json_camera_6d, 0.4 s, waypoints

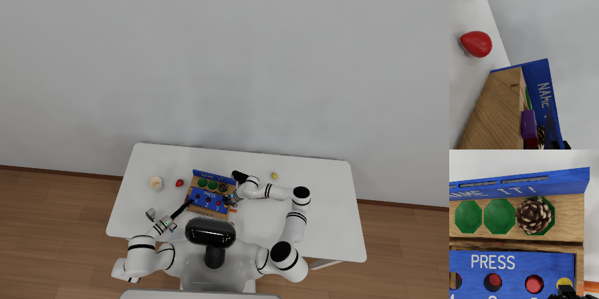R 11 291 1334, -31 42 85, 92 37 15, 0. L -178 278 1328, 68 -56 47, 23 -45 -86, 5. Camera 1396, 1 -51 -86
{"right": {"position": [0.011, 0.291, 1.334], "rotation": [0.251, -0.831, 0.496, 0.917, 0.369, 0.155], "gripper": 0.000}, "left": {"position": [-0.178, 0.278, 1.328], "rotation": [-0.692, -0.700, 0.177, 0.231, -0.447, -0.864], "gripper": 0.005}}

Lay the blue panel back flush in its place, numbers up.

{"right": {"position": [0.009, 0.293, 1.334], "rotation": [0.248, -0.831, 0.498, 0.917, 0.367, 0.155], "gripper": 0.000}, "left": {"position": [-0.179, 0.278, 1.329], "rotation": [-0.692, -0.700, 0.176, 0.234, -0.448, -0.863], "gripper": 0.000}}
